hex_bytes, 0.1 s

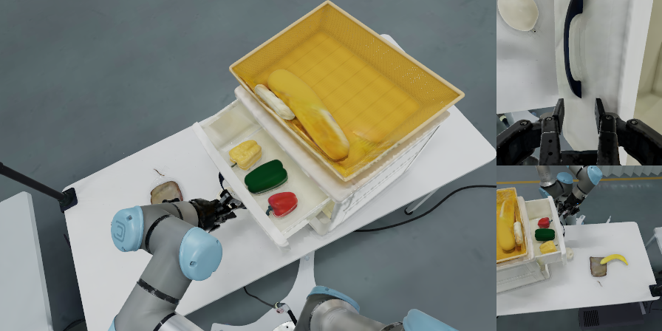R -150 778 225, 47 82 33, 67 -58 47, 38. Camera 1053, -14 91 40, 99 15 0

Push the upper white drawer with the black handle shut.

8028B087F800800800920
